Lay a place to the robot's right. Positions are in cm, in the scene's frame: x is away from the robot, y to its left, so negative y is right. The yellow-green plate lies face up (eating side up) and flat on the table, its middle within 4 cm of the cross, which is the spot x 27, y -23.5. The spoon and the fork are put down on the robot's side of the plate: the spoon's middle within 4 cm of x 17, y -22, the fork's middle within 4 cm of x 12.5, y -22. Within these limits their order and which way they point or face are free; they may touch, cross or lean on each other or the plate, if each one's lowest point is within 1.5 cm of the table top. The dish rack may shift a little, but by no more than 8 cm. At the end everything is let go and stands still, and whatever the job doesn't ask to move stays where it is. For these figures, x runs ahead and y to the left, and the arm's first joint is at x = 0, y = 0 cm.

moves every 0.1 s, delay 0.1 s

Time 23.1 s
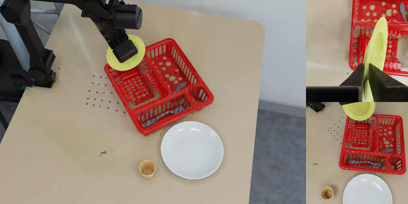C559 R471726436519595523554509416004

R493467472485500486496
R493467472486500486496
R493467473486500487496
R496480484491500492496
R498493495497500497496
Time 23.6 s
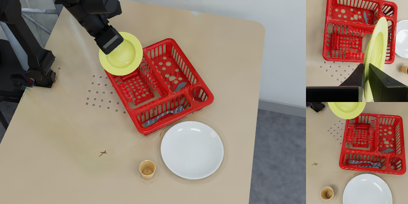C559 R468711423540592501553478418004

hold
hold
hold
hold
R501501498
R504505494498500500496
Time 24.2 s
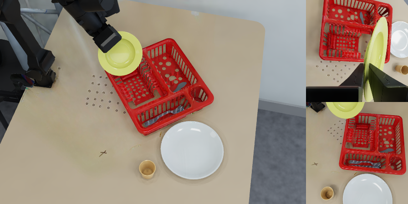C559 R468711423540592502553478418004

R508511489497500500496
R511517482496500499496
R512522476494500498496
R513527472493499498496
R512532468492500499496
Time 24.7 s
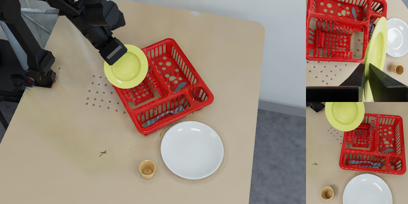C559 R474720414543590495552471420004

R509536465491500499496
R505540463490500499496
R501542462489500500496
R496543463489500500496
R491544464489501501496
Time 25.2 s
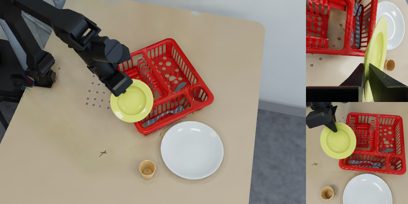C559 R475741396544588480552457426004

R487545466489501501496
R483543471490501502496
R479541475490501502496
R477538479490501503496
R476534483491501503496
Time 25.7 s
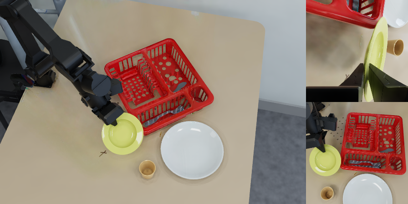C559 R467763382541584464552446434004

R477529487492501503496
R478525491494501503496
R482519494495500502496
R487513496496500502496
R493508498
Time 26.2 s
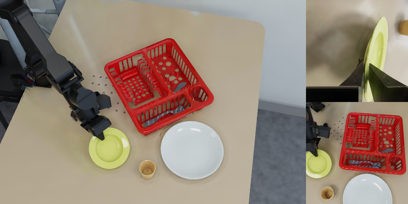C559 R457774377538581456554442439004

R497503499
hold
hold
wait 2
R500503500
R500506500
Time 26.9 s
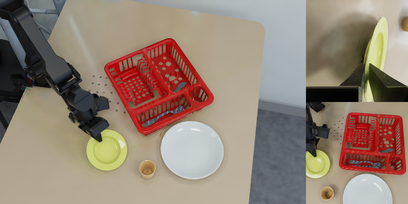C559 R456775377537581455554442439004

R501504500499500500540
R500502501500500500540
R499501501500500500538
R500500500500500500517
hold
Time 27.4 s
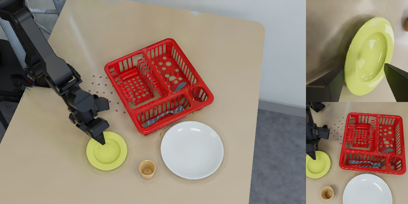C559 R456776377537581454554441440051

hold
hold
R496499504
R492499509
R490501512
R491500511
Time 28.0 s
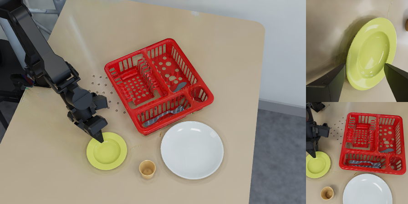C559 R454776380537581455554441440051

R493485508
R494470507
R497454504500500500460
R499447501500500500460
R500466500500500499476
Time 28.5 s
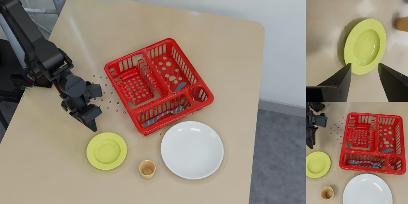C559 R451760382537581455554441439013

R500489500
R500501500500500500507
hold
hold
hold
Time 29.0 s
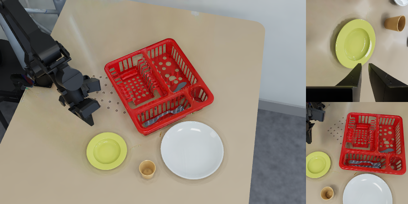C559 R451757382538581455554441440010

R501500500
R504498500502500501500
R509495499504500501500
R514493499506501500500
R519492499508501500500
R523491499509501501500
R527491499510501502500
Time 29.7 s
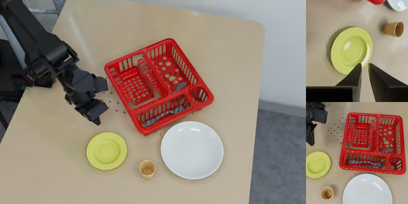C559 R459754382536586463554449433010

R530491501511501503500
R533493502513501504500
R535494503513501504500
R536498506513502505500
R537500508512503506500
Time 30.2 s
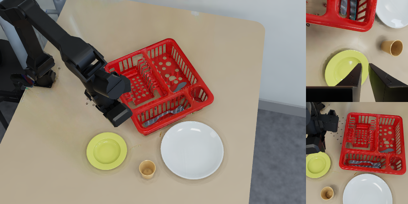C559 R476750383528594481556468423010

R537502509512503507500
R536504512512503507500
R534508514511503508500
R532510516510503508500
R528511517509503508500
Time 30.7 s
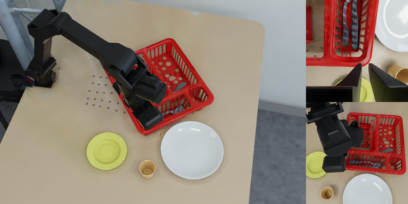C559 R493753389514599499554491416010

R525511518508503508500
R521512517507503508500
R518512517506503507500
R514511515505502506500
R511509513503502505500
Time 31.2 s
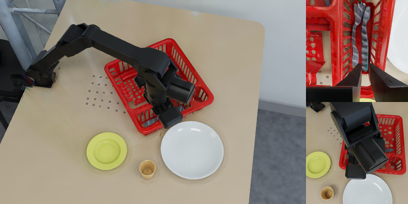C559 R503760398501600510550508414010

R507506509502501504500
R504504505502501502500
R502501502
hold
hold
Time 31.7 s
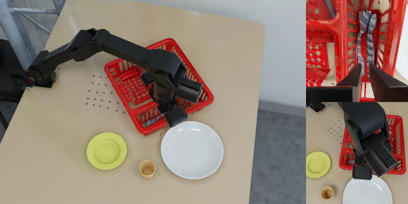C559 R506761400498599512549512413010

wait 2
R500506500502498501500
R500512501504496502500
R500515501504495502500
R500515501504494502500
R500509501503496501500
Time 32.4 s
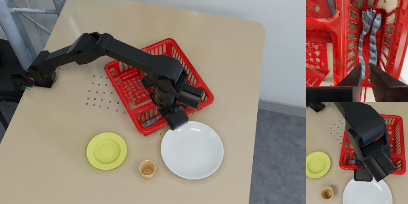C559 R505766401494598517553518417010

R500509502501499501500
R500512502499500502500
R499515502
R499515502499500502500
R498515501499500503500
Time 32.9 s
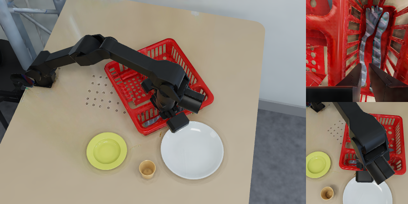C559 R505772402491598517554519418010

R499515501498500503500
R499515503
R499512502499500502500
R499510501
R500508500
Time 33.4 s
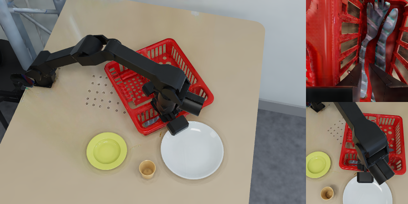C559 R504779403488598516554520418010

R500508500
R500507500
R500504500499500499500
R500503499498500499500
R500503499
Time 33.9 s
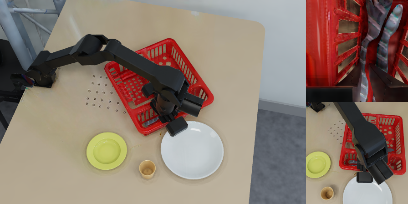C559 R504780403489598514554518418010

R501502498498500500500
R501502498497500499500
R501502497
R500496498
R500490499
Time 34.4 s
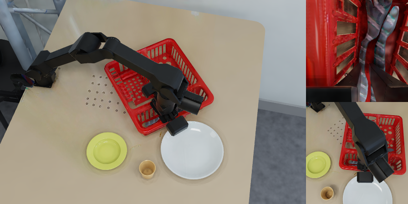C559 R505780402490599511554515417011

R499492501502500501506
R499497503505500503506
R499503502504500502500
R499506501
R500507500
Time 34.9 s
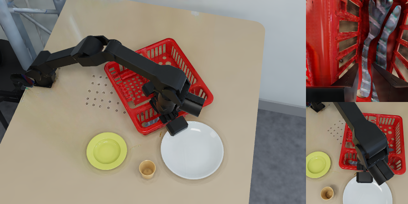C559 R504779402488598515553520418016

R500506500
R500507500
R500507500
R500505500499500500500
R499504500
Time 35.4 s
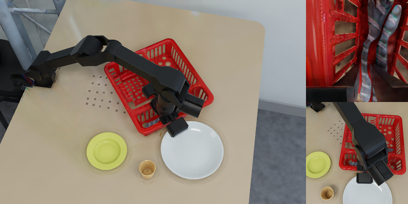C559 R505781402489598515553519417014

R499503500499500500486
R499503500499500500486
R499503500500500501491
R499503501500500501491
R500503501500500501491
